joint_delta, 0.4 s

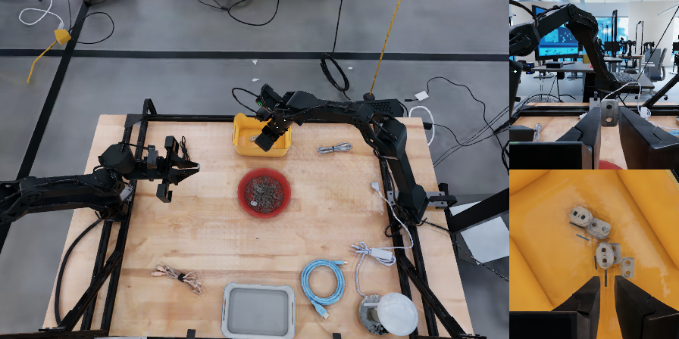R joints -31 126 100 -43 0 2, 270 -30 61, 18 29 -94, 85 -53 0, 7. L joints 29 43 5 46 29 -3, 57 177 236, -1 -99 13, -100 1 1, 8. Camera -311 7 1015, 43 1 -91, 2 -100 0

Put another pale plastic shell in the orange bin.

R573447545385500559515 L500500500500500500492
